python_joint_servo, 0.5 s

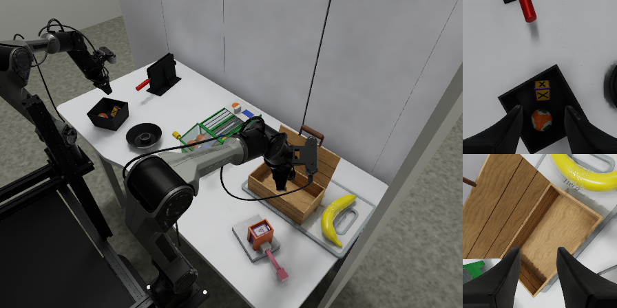R joints -3 82 -61 -2 38 51, 375 -317 199, 58 -3 -81, -66 -60 -45, 35. L joints 36 74 -48 -10 54 44, 231 422 152, 28 -1 -96, -3 -100 0, 43. Camera -122 -603 836, 48 49 -73, 72 -70 0
right.servo_j([-0.056, 1.439, -1.071, -0.036, 0.660, 0.886])
right.gripper.move(0.035)
left.servo_j([0.630, 1.297, -0.839, -0.168, 0.941, 0.772])
left.gripper.move(0.043)

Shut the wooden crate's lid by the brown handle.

right.servo_j([-0.029, 1.576, -1.286, 0.061, 0.589, 1.215])
